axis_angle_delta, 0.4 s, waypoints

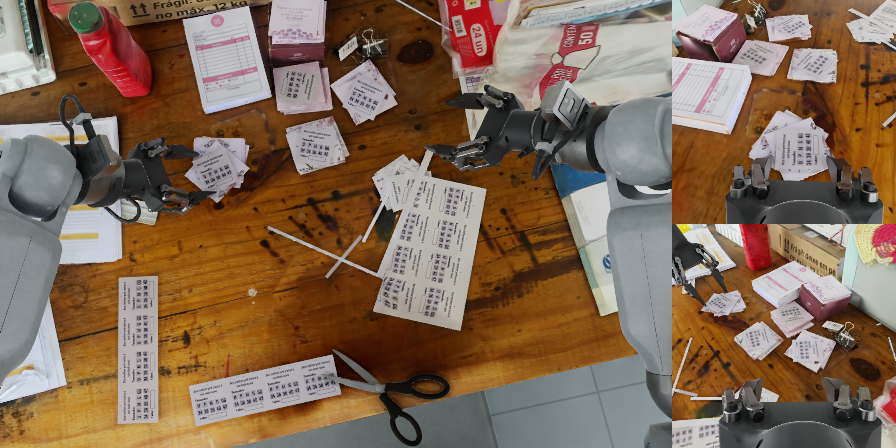R 522 -200 119, 43 56 -71, 79 -61 0, 69. L 557 134 17, 15 -62 -77, -98 -22 -1, 64. Camera 168 20 1200, 23 -5 -97, -21 -98 0

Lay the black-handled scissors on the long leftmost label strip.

right position: 0.0 0.0 0.0; gripper: 6.8
left position: -1.1 -0.6 1.3; rotation: 0.22 -0.02 -0.97 2.2; gripper: 6.8
